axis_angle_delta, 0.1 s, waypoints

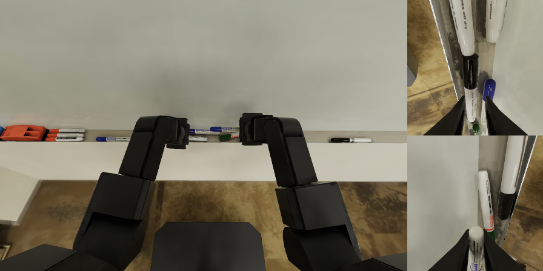R 562 -116 65, 52 14 -84, -85 0 -52, 17. L 552 97 34, 40 -20 -90, 91 -5 42, 25. Base. Camera 218 26 622, 50 0 -87, 0 -100 0

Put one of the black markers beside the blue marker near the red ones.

right position: 0.0 0.1 0.0; rotation: -0.41 0.34 0.85 0.1; gripper: 0.4
left position: 0.1 -0.2 -1.2; rotation: -0.29 0.77 -0.57 0.5; gripper: 2.5
base: 0.0 0.0 -0.1
